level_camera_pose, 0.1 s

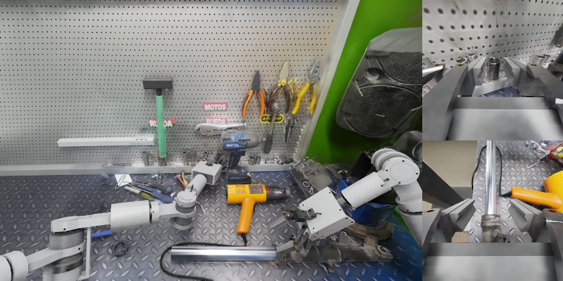R 195 570 327, -62 78 1, 0 -1 100, 60. L 31 578 713, 31 28 91, 95 0 -32, 31. Base. Camera 681, 0 56 83, 100 0 0
R549642332438578501500499600060 L508644428531528591595500468031 B500500500

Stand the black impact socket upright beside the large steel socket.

R549643332438578501500499600060 L508645429530527592595500469034
